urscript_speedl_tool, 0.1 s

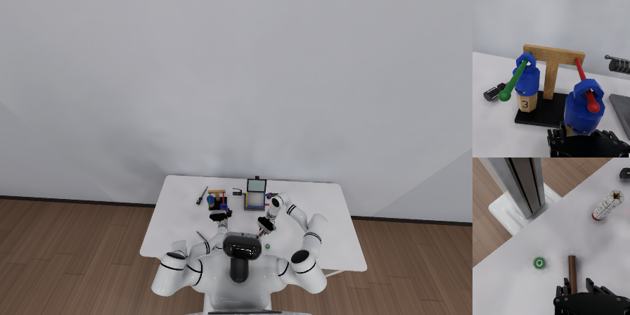R 172 1212 380, -17 97 -19, -71 1 70, 33. L -76 1229 519, 2 60 80, 99 -12 6, 42. Camera 1281, 0 78 63, 100 0 0

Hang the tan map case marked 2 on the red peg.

speedl(in_tool([0.000, 0.000, 0.000, 0.00, 0.00, 0.00]), a=5) # right
rq_move(107) # right
speedl(in_tool([0.024, -0.024, 0.022, 0.14, 0.05, 0.22]), a=5) # left
rq_move(255) # left
